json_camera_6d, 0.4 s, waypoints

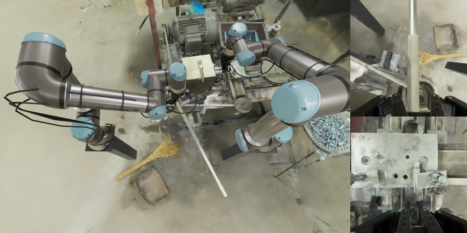R 298 -292 1084, 2 35 94, 15 92 -35, 14. L 18 -84 1004, 2 34 94, -90 41 -13, 40. Camera 1846, -2 -34 -94
{"right": {"position": [0.298, -0.292, 1.084], "rotation": [0.989, -0.146, 0.035, 0.149, 0.924, -0.352], "gripper": 0.014}, "left": {"position": [0.018, -0.084, 1.004], "rotation": [0.425, 0.847, -0.318, -0.905, 0.406, -0.129], "gripper": 0.040}}

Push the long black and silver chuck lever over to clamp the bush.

{"right": {"position": [0.298, -0.292, 1.084], "rotation": [0.989, -0.146, 0.036, 0.149, 0.924, -0.352], "gripper": 0.000}, "left": {"position": [0.017, -0.073, 1.033], "rotation": [0.422, 0.849, -0.318, -0.906, 0.403, -0.128], "gripper": 0.040}}
